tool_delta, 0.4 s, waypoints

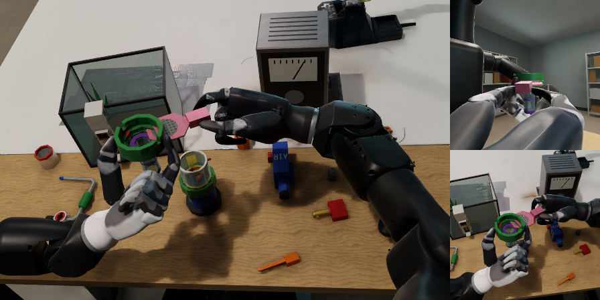R -102 448 432, -74 -48 -48, -54 1 84, 17, tips -19 78 180, -21 124 188, -26 87 129, -44 91 126, -64 96 121. L -176 437 391, 7 -88 48, 100 2 -10, 61, tips 9 84 159, 9 170 163, 19 114 109, 37 109 105, 54 114 103. Camera 710, -11 76 64, 99 14 0

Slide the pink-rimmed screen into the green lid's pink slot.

R492499512501499500483i500500500 L500502499499500500456t500500500r500500500
